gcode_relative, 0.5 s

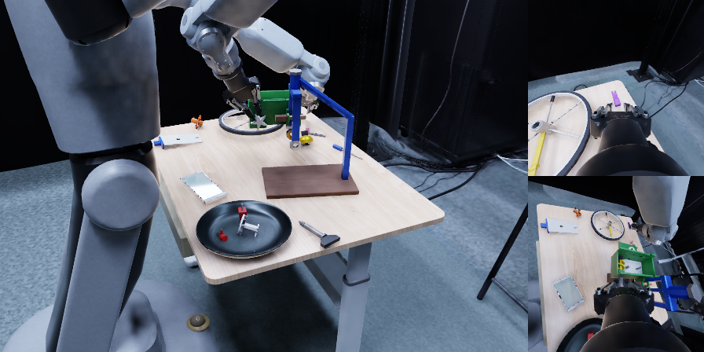R 366 101 187, 49 26 -83, 87 -27 42, 14. L 667 445 28, 24 67 -70, 94 -34 -1, 35. Camera -24 -905 628, 33 81 -49, 93 -38 -1

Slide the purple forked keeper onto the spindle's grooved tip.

T1 G91 G1 X0.0 Y0.0 Z0.0 A0.0 B0.0 C0.0 S0.0
T2 G91 G1 X1.6 Y8.5 Z-10.0 A-0.2 B0.1 C0.3 S35.0
